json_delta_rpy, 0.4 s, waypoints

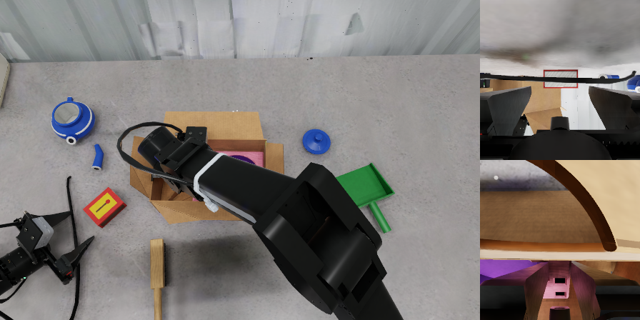R 398 26 45, 32 -6 -94, 14 99 -1, 24. L 321 289 32, 59 -70 -41, 77 64 0, 76. Camera 139 -20 740, 38 -6 -92, -12 -99 1

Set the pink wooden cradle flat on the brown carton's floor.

{"right": {"position": {"x": -0.2, "y": 2.8, "z": -3.5}, "rotation": {"roll": 0.5, "pitch": 0.4, "yaw": 0.6}, "grip": 0.00}, "left": {"position": {"x": 0.1, "y": 0.1, "z": 0.0}, "rotation": {"roll": 0.0, "pitch": 0.0, "yaw": 0.1}, "grip": 0.83}}
